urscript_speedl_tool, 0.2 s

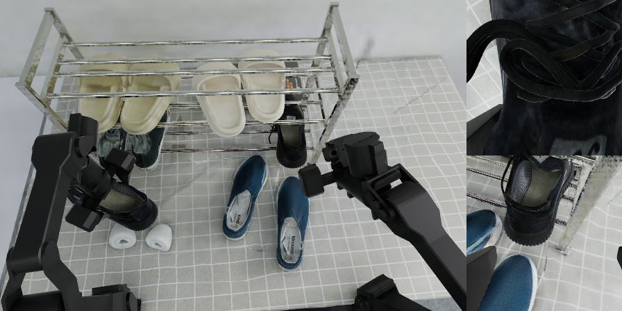R 219 642 324, -16 70 70, 95 -8 30, 86. L -281 703 253, 7 100 0, 39 -2 92, 77. Camera 864, 0 88 47, 100 0 0

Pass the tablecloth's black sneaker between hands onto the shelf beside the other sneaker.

speedl(in_tool([0.000, 0.000, 0.000, 0.00, 0.00, 0.00]), a=5) # right
rq_move(0) # right
speedl(in_tool([-0.199, 0.065, 0.011, -0.08, 0.00, -0.09]), a=5) # left
rq_move(149) # left
